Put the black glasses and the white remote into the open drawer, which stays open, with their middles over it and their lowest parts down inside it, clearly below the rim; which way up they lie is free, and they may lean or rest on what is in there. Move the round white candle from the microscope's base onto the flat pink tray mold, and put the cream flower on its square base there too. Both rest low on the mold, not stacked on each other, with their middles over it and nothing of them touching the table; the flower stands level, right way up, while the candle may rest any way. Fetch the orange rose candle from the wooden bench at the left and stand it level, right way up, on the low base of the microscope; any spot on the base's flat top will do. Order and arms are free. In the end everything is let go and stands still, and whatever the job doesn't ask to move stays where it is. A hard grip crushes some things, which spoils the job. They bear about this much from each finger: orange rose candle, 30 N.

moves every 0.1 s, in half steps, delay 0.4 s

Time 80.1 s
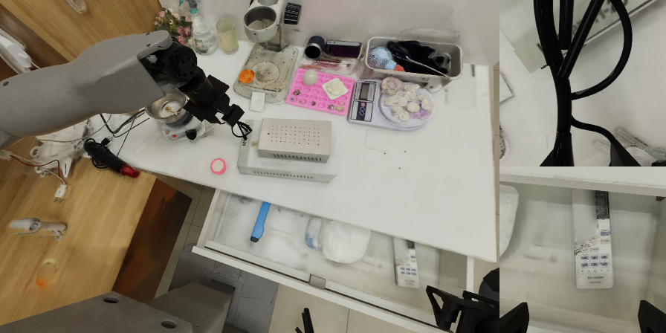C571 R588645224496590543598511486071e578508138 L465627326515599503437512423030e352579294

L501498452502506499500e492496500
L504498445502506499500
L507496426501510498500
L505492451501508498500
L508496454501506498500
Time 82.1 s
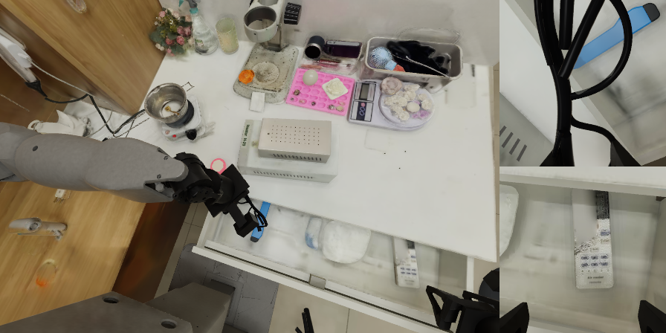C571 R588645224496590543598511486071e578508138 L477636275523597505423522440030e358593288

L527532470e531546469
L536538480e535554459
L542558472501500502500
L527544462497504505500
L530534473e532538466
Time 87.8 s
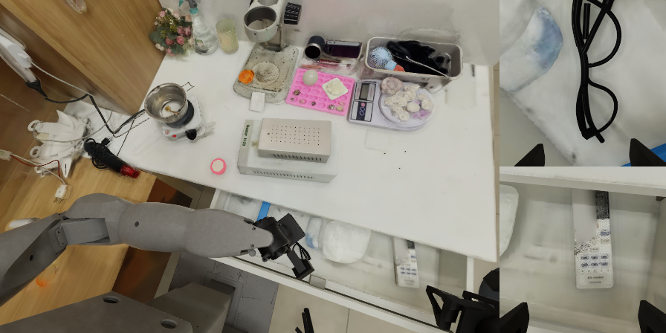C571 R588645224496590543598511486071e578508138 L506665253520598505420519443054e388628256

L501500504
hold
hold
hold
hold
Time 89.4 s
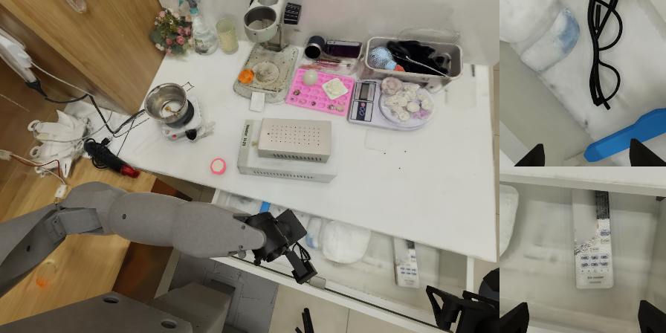C571 R588645224496590543598511486071e578508138 L505651253521598505420520444054e390623262

done
